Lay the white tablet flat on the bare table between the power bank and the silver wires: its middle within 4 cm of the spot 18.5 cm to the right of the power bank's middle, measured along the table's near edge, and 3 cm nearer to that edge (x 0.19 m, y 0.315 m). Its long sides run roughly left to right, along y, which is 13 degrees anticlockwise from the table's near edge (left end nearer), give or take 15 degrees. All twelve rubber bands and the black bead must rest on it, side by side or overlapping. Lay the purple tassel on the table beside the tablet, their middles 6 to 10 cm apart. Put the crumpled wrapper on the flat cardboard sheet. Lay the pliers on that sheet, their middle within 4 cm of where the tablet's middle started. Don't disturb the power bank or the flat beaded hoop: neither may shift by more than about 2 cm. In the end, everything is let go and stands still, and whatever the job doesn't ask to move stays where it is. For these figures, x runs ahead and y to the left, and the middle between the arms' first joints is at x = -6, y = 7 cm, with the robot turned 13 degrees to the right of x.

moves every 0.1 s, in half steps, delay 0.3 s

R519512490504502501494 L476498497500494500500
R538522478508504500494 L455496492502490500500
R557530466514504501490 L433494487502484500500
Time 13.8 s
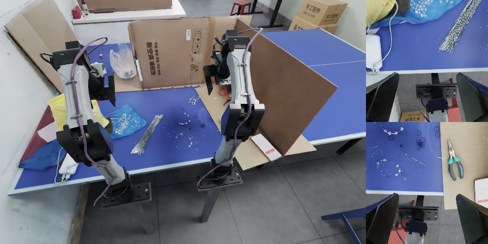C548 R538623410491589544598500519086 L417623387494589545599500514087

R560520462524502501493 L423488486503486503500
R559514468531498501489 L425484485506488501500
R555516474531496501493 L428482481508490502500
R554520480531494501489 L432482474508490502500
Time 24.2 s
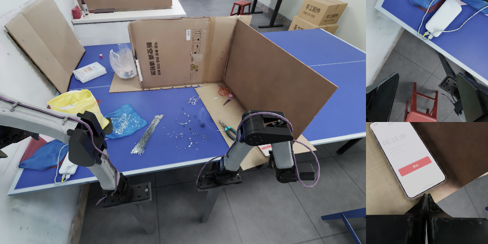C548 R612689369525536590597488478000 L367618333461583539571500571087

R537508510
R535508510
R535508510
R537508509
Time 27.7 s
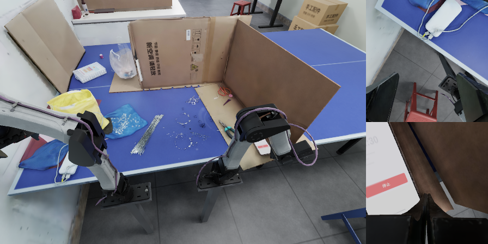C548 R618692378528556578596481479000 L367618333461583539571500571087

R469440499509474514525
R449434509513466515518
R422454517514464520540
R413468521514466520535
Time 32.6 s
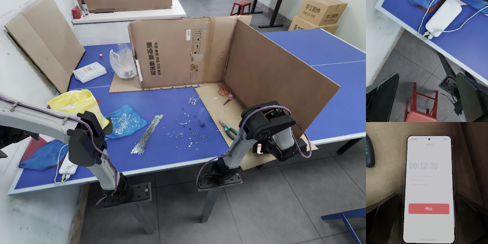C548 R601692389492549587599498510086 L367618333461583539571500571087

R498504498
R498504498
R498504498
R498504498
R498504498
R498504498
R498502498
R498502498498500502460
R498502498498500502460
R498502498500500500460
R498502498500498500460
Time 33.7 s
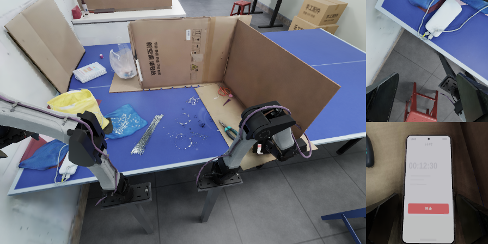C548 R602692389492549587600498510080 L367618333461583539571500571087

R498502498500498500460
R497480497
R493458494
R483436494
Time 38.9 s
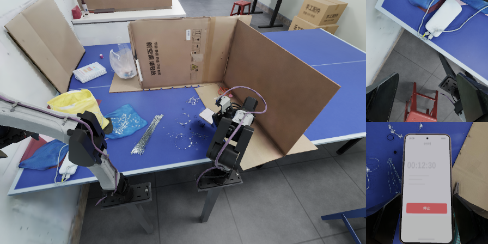C548 R541668408444549567571487569075 L367618333461583539571500571087

R436508526510490494490
R436508526510490494490
R436506528509490496490
R434510528509492496490
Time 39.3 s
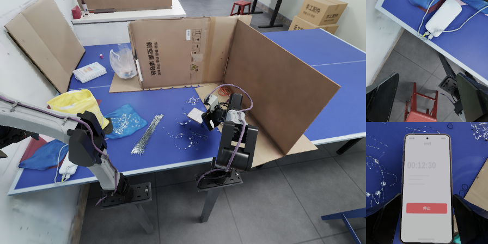C548 R526668409434548558560487579075 L367618333461583539571500571087

R436508528509492496490
R433506526511492496490
R433502526511494496490
R430498529513494497490
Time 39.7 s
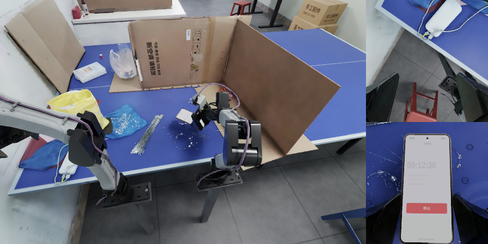C548 R512669409426548548549488586075 L367618333461583539571500571087

R430492529515494499490
R429486533518494500490
R426476536520494503490
R422472537522494503490
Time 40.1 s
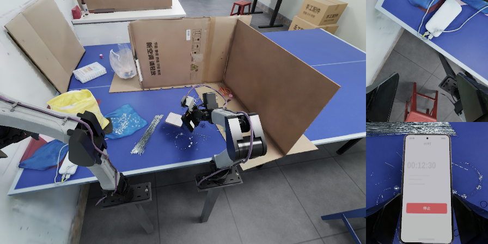C548 R498672407421549537538492592075 L367618333461583539571500571087

R418472535521494505490
R417474530521494505490
R418476526521496505490
R417474524521496507490
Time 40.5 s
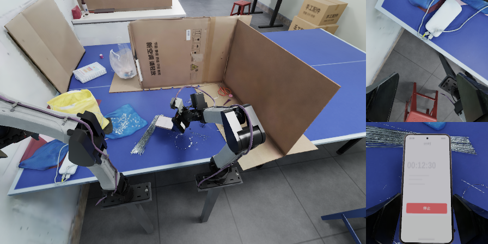C548 R486673405417549528528493596075 L367618333461583539571500571087

R415472523521496507490
R413472521521496509490
R412472519521494509490
R412474515520496511490
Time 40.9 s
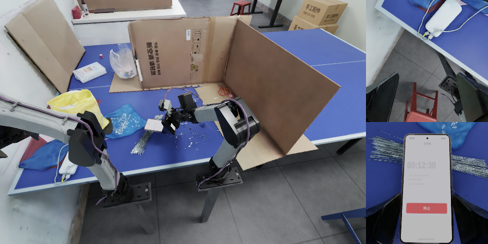C548 R471673400414549517516494599075 L367618333461583539571500571087

R413474513518496510490
R412474508518496510490
R410472506518494512490
R411472502518494512490
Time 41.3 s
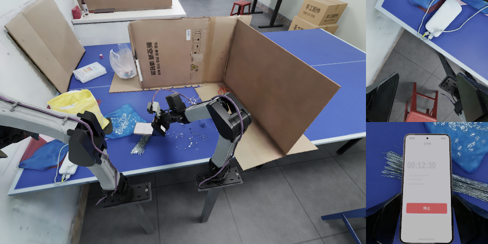C548 R458673396413548507505494600075 L367618333461583539571500571087

R410474498517494514490
R411474496517496514490
R411476494517496514490
R412474492517496514490
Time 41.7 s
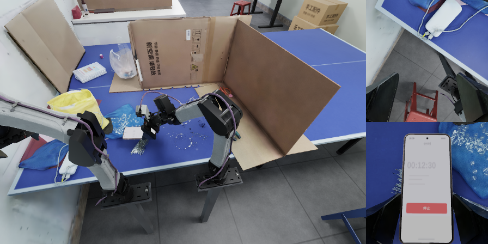C548 R446673390412547497494495600075 L367618333461583539571500571087

R410474490515496516490
R411478486515494516490
R414482482513494515490
R414486480513494515490
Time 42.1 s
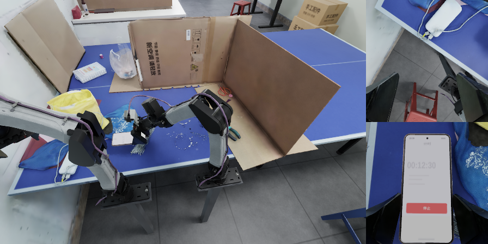C548 R434673382412546487483495598075 L367618333461583539571500571087

R417496477511494513490
R420504473509494512490
R422510474508494510490
R432526476506496508490
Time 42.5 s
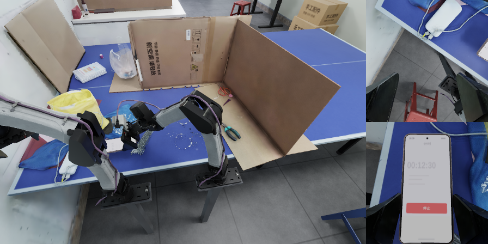C548 R423674373414546478473496596075 L367618333461583539571500571087

R439538480505498505490
R447546482503498503490
R458544494505502503490
R466536505505504503490
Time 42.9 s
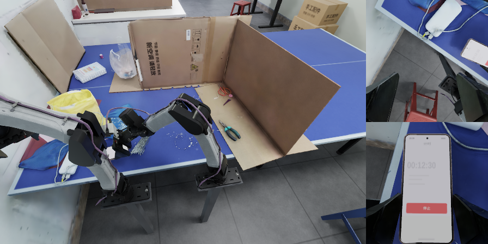C548 R415680364417547470465499594075 L367618333461583539571500571087

R476524515507506506490
R477520519506508508490
R479516520508508508490
R477514519508508508490
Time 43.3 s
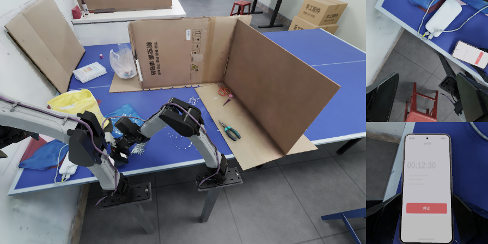C548 R413690359422552465462504592075 L367618333461583539571500571087

R477510521508506508490
R479512520508506508490
R483512519509508506490
R486514517509508506490
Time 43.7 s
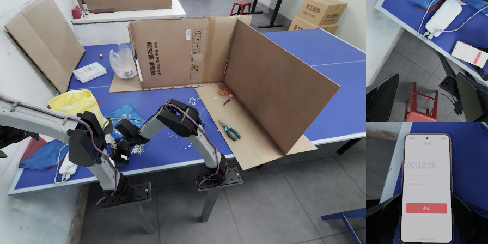C548 R413693359423553465462506592075 L367618333461583539571500571087

R488512518509508506514
R488512518509508506512
R488512518509508506511
R490514516507508504500
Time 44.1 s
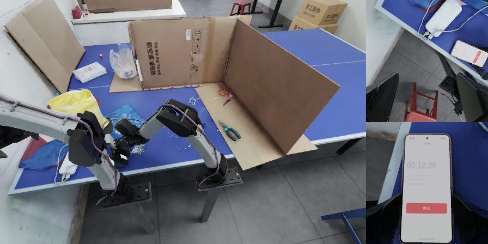C548 R412693359422552465462505592075 L367618333461583539571500571087

R494518515506508501500
R497520512504506499500
R499506512504506501500
R499490512505504503500
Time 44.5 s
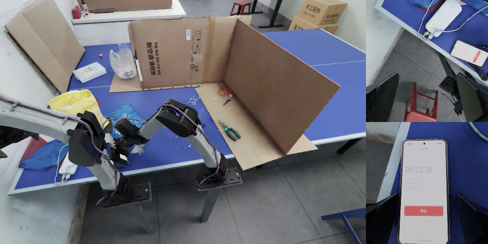C548 R411693360420550466462503592086 L367618333461583539571500571087

R496462509506504508500
R494436509508502512500
R492408508508502518500
R490380510511502523500
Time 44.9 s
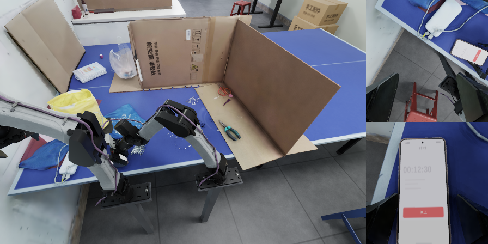C548 R410694361420550468464501593086 L367618333461583539571500571087

R490360508512500527500
R492358506512500529500
R498368502510500527500
R502376500509500525500
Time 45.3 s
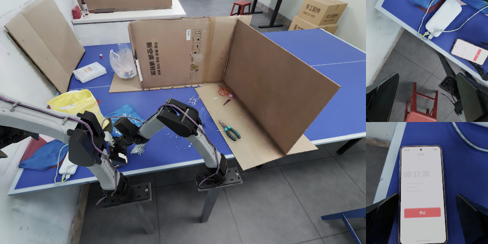C548 R408687362417547470465497594086 L367618333461583539571500571087

R504406501506500518500
R506432499505500513500
R506454499504500509500
R506460499503500507500
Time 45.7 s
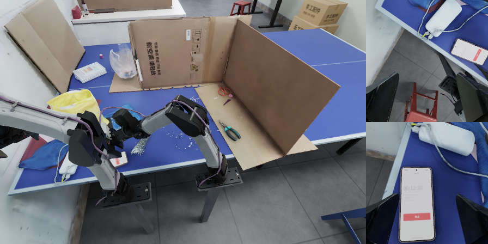C548 R407672363412538472466489593086 L367618333461583539571500571087

R506460499503500507500
R506460499503500507500
R506464499503500507500
R506478499
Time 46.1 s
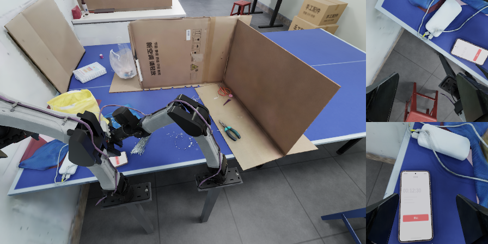C548 R406669363411537472466488593086 L367618333461583539571500571087

R506496499
R504508499
R504510501
R502506500
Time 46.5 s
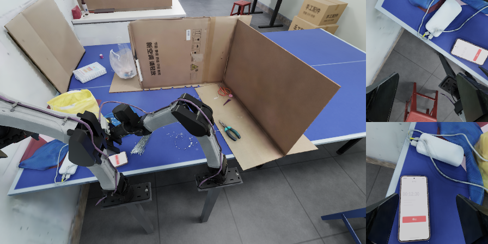C548 R407664363410534473466485593086 L367618333461583539571500571087

R500504500
hold
hold
R504504511500502498500
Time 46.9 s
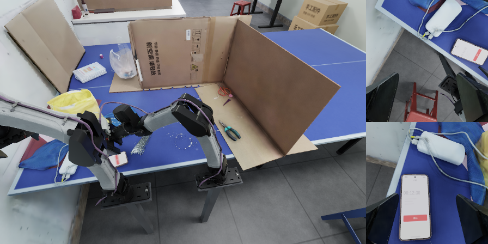C548 R407664362410534473466485593086 L367618333461583539571500571087

R513510540501510494500
R528518582501520488500
R554528633503534480500
R586538680502548472500
R619542706504558466500
R656542716503564460500
R693542713500568455500
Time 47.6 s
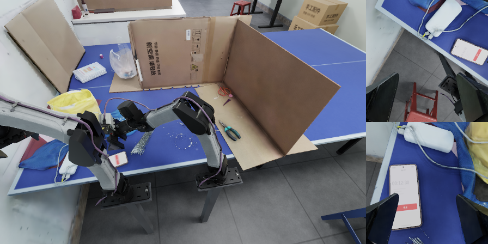C548 R412667375409539482476487596086 L367618333461583539571500571087

R731546701497572450500
R668532625497548460500
R692534604491548457500
R724534586486552454500
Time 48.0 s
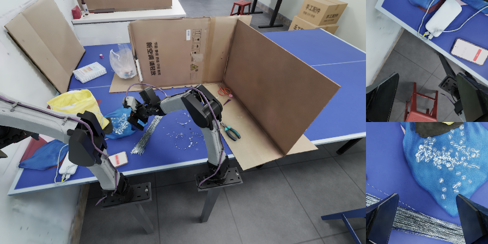C548 R437674412418555515511489599086 L367618333461583539571500571087

R784532586479564448500
R724516562485550460500
R726514527479548458500
R726512490473544459500
